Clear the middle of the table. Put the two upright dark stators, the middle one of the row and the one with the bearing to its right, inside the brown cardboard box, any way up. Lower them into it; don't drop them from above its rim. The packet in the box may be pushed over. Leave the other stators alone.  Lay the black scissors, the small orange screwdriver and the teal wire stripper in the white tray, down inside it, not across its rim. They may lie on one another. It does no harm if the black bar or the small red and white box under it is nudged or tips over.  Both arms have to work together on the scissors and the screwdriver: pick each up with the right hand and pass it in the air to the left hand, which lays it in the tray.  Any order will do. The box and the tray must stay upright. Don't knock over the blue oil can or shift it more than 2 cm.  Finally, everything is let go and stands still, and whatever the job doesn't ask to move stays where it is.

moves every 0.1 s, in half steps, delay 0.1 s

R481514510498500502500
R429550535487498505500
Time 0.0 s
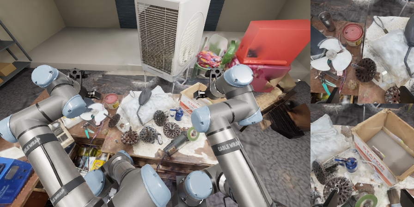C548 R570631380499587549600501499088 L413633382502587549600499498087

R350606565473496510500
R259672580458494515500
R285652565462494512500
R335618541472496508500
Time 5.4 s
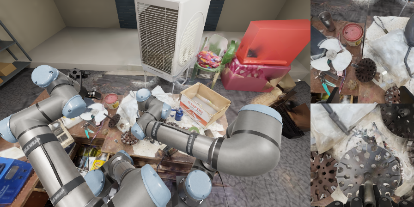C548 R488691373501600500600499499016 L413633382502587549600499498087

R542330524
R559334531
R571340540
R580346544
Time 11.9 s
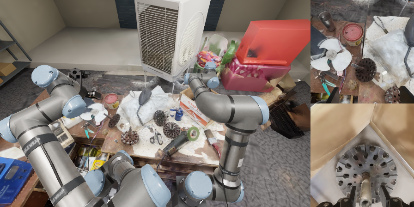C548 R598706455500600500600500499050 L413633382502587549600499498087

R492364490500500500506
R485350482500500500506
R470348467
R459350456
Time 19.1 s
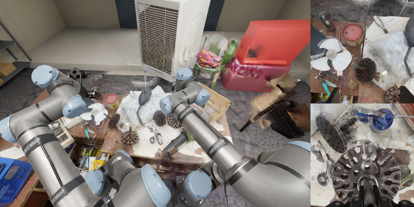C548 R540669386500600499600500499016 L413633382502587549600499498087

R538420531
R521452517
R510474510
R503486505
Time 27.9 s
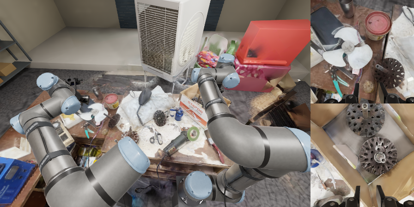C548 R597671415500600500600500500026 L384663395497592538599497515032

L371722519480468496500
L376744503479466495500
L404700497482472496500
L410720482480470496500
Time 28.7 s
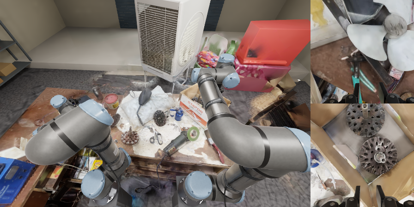C548 R597671415500600500600500500026 L359716394492597522591498541032

L475644456486480499500
L487594468492486498500
L494554480496492499500
L496528489
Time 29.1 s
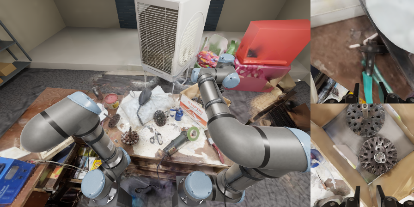C548 R597671415500600500600500500026 L356732389491598516588500548032

L499514494
L499508496
L500504498
hold
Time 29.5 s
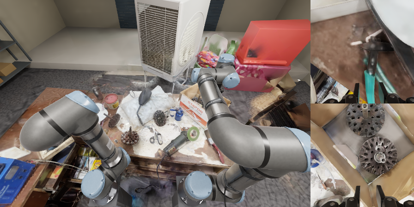C548 R597671415500600500600500500026 L356733389491598516587500549032

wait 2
L499520504
L499552512
L499570514
L501560513
L502544509
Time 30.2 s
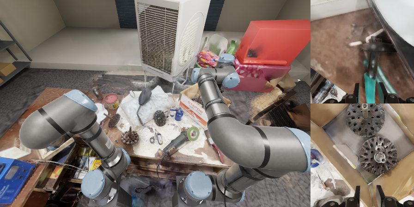C548 R597671415500600500600500500026 L356739390491598516587500549032

L501526504
L502514502
L500506502
hold
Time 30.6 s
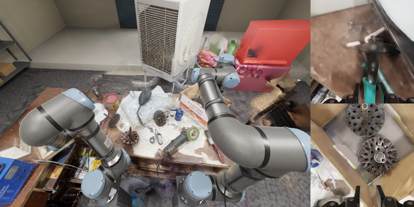C548 R597671415500600500600500500026 L356742391491598516587500549032

hold
hold
hold
L500500500500502500468
L500500500500502500468
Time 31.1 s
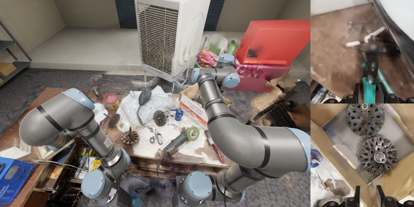C548 R597671415500600500600500500026 L356742391491598515587500549032

L500500500500502500468
hold
L494496490500500500480
L488494481500500500480
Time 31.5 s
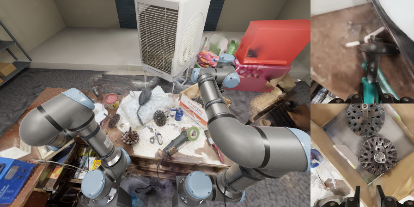C548 R597671415500600500600500500026 L356742391492598515588500548020

L482492469500500500480
L484492472
L486458472
L489424477
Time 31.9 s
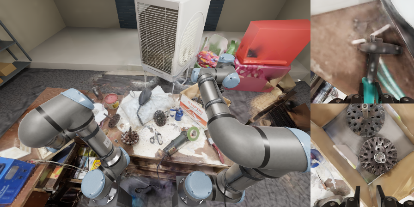C548 R597671415500600500600500500026 L354741388492598515588500548020

L491390484
L494364490
L487352501
L483346511
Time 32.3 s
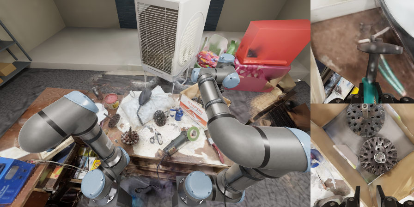C548 R597671415500600500600500500026 L353728386492598515588500548020

L485380511
L488416508
L493450505
L498474502
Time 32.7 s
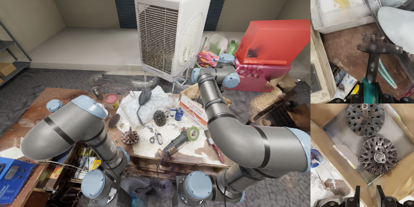C548 R597671415500600500600500500026 L351715387492598515588500548020

L498486502
L500492500
L500496500
hold
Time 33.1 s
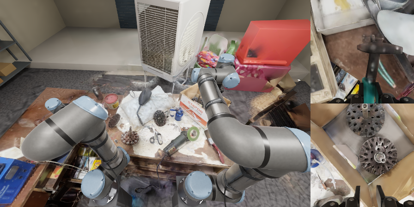C548 R597671415500600500600500500026 L351714387492598515588500548020

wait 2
L492498507500496500490
L473496519498488500490
L444496539496474499490
L412500563494462499490
L382504587494448501490
L360512606493436503490
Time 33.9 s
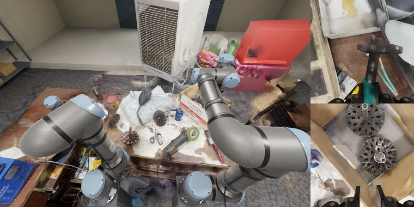C548 R597671415500600500600500500026 L344713392490599513582500558020

L348522622495430503490
L344534629495426505490
L353542629497428505490
L369546620496432507490
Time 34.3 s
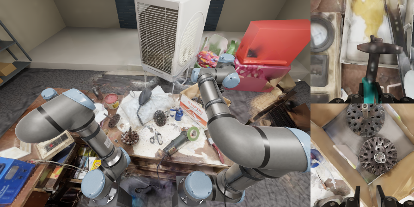C548 R597671415500600500600500500026 L325716407486599507561503579020

L391546603497442505490
L420538576499456506490
L450528550499472504490
L471518528500484502490
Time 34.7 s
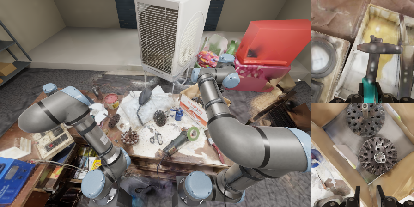C548 R597671415500600500600500500026 L313720418482598503542505591020

L486510515500492502490
L492506507
L497504503
hold
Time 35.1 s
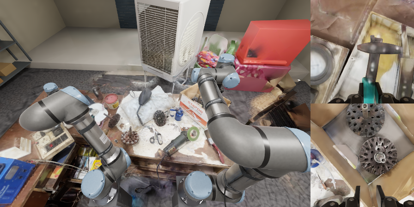C548 R597671415500600500600500500026 L311721420482598502539505592020

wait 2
L500540502504498493490
L502610502508496481490
L505644503513496476490
L504630499511496478490
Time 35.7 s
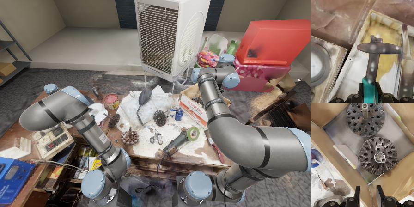C548 R597671415500600500600500500026 L311728421485599504538502592020

L505594497508498483490
L505554497504498491490
L503528497
L503514497
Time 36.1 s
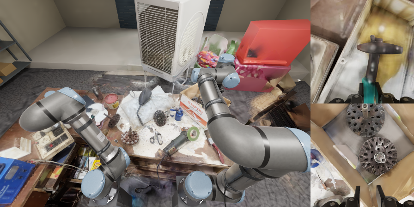C548 R597671415500600500600500500026 L312739421491599507537497593020

L502508498
L502504498
hold
hold
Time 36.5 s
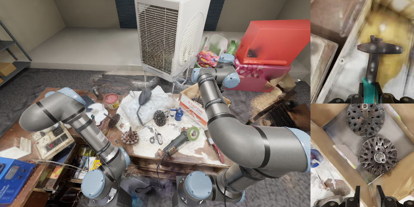C548 R597671415500600500600500500026 L312740421492599507537497593020

L500500498500500498514
L500500498500500498508
L500480498500500500508
L500460498500502500508
